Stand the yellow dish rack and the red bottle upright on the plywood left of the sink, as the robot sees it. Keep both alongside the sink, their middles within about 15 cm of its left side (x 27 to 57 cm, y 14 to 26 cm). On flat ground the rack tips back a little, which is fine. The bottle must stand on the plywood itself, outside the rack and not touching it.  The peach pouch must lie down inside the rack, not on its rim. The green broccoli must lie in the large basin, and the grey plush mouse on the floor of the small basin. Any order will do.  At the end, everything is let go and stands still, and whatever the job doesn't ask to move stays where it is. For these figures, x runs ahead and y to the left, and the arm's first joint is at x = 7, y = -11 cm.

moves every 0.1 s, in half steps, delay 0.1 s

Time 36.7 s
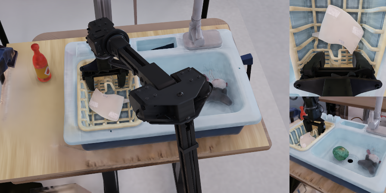C553 R480675386502600499401502487055

R506500502
hold
hold
hold
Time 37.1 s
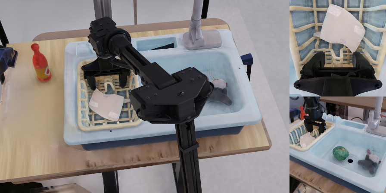C553 R480675386501600498401501488055

hold
R500500500500500500460
R500500500500500500460
R500500500500500500460
R501500498500500500478
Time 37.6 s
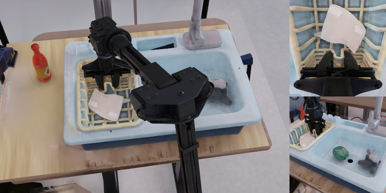C553 R481675386501600498401501489021

R500502500500500500479
R500500500500500500479
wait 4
R498472499
R497442500
R480416496
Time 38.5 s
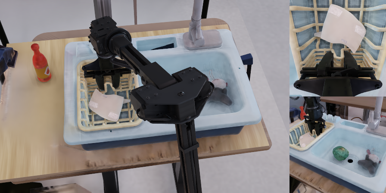C553 R481674386502600496401502489021

R463396495
R442416489507496503490
R424446482506494502490
R422462475503494500490
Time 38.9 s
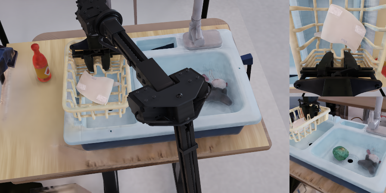C553 R475658386502600497400502492021

R420478479503494500490
R420496479501494498490
R420500479501494498490
R445500482500494500490
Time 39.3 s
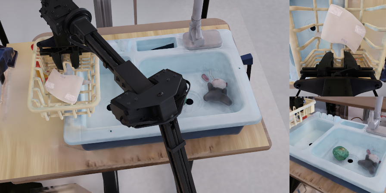C553 R460654382501600498400501491021

R447506483501494498490
R438510481
R427514479
R433536474501492498490
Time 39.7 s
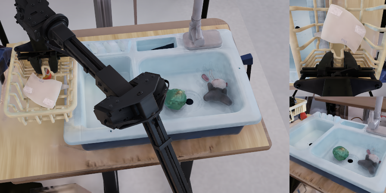C553 R448656380501600498400501490021

R445554479501494498490
R460546486
R475554490
R483558492
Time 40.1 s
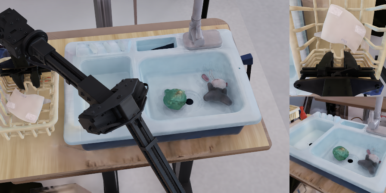C553 R440665378502600498401501489021

R491544492
R492536494
R492532494
R495532493
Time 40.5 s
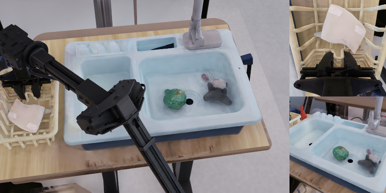C553 R439674378502600498401501489021

R495528493
R495512493
R492508494
R492510494
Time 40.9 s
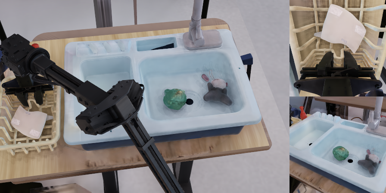C553 R439679378502600497401502489021

R494512495
R494514495
R494514495
R494512495
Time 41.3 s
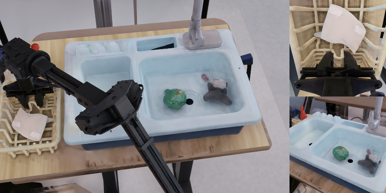C553 R439682378502600498401501489021

R494506495
R494500495
R494498495
R495498496
R494500495
R494500495
R495500496
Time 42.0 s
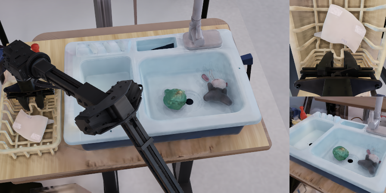C553 R439683378502600498401501489021

R497500495
R497500495
R495500496
R497500497
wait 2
R498500499500498500535
